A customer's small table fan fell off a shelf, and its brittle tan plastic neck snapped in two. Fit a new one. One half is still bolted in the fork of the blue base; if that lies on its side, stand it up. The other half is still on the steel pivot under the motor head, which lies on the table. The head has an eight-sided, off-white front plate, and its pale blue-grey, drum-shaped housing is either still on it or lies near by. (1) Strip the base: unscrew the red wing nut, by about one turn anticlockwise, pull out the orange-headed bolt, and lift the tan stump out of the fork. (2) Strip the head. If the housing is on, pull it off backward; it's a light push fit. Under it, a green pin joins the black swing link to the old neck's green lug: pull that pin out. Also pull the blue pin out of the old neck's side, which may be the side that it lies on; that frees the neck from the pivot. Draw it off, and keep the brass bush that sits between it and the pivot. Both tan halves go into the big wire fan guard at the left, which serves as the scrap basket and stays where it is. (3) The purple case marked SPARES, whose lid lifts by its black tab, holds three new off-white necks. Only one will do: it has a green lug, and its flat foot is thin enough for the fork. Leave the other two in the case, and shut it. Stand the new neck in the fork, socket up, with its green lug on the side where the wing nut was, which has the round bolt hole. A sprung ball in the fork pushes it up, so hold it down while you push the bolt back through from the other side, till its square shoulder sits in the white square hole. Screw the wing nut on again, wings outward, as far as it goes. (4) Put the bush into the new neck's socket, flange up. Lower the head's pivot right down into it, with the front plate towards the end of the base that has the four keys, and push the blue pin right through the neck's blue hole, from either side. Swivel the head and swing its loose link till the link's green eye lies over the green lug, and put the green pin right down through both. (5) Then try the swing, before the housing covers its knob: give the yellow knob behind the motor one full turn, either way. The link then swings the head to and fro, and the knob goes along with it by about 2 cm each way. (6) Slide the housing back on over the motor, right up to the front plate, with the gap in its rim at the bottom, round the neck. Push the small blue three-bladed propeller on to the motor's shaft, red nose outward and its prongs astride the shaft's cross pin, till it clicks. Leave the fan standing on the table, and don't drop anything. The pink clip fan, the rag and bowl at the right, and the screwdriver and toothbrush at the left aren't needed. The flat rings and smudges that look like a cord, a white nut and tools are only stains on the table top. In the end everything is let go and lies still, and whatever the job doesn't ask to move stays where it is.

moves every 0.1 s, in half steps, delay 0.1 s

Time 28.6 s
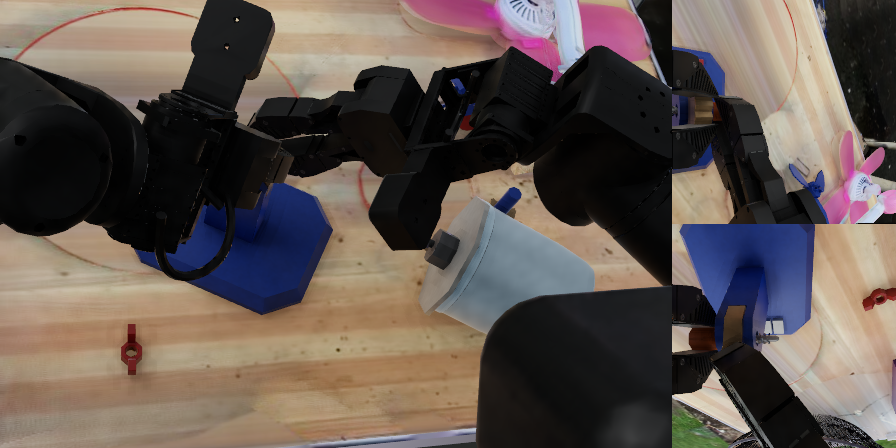C557 R523685384434571525434429526021e635649316 L521676376524576560594498465026e434612291

R509500523 L500506498
R509500525 L498506498
R510498529502498500490 L498506498
R510498529 L500506498
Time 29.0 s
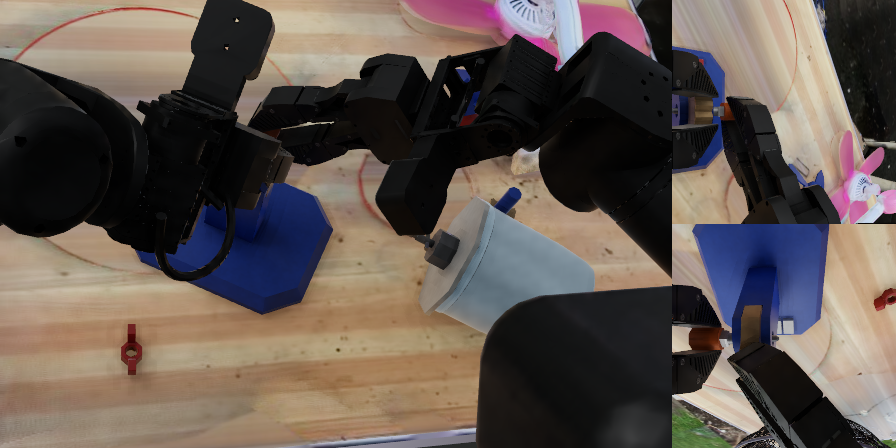C557 R525685388433570525434429525021e634647318 L522676376524576560594498465026e434612291

R514500536 L498506498
R515500542 L498506498
R517500543 L498506498
R516502538 L498506498
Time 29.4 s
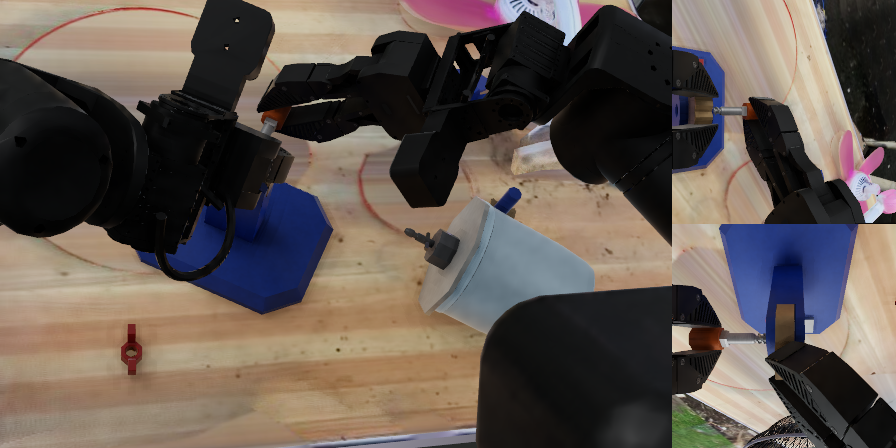C557 R527685396433570525434429524021e633644322 L522676376524576560594498465026e434612291

R509502523 L498506498
R502502509 L498506498
R498504498 L498506498
R499504496 L498506498
